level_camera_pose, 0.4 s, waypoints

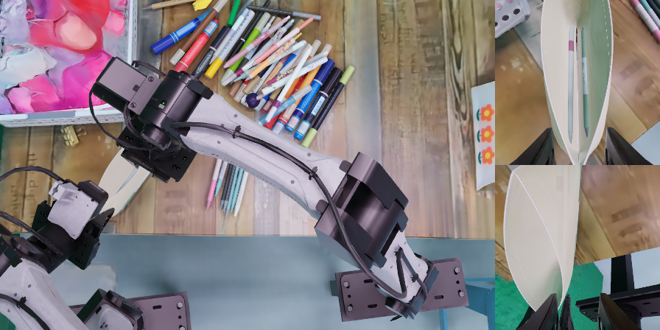R -149 911 177, -32 93 -18, 85 19 -50, 28. L -234 958 119, 41 70 58, 82 -1 -57, 34. Camera 1044, 0 98 19, 100 0 0
R463728294468593482585519450028 L442740280541570558582499443034

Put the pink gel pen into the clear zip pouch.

R474732289487593534594522473036 L442740280541570558582499443023
